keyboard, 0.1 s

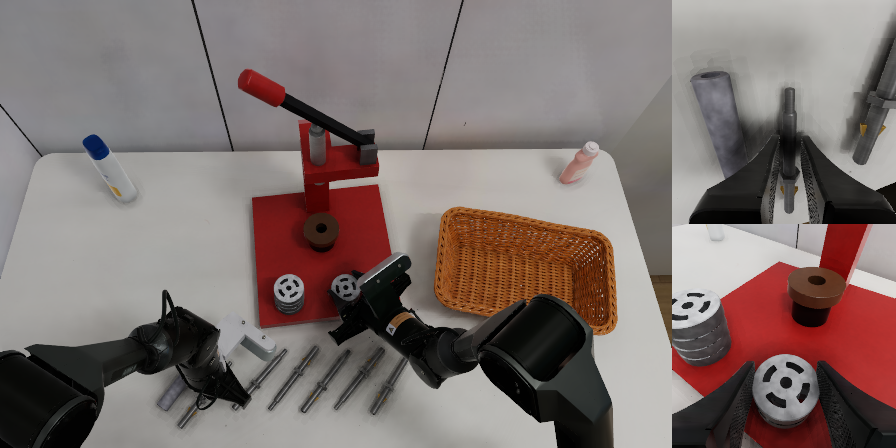R 20 874 342, -58 45 68, 76 0 65, 48. L -201 912 184, -6 100 -7, 83 1 -56, 16. Camera 927, 0 88 47, 100 0 0

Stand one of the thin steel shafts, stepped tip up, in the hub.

R> x44 L> x3
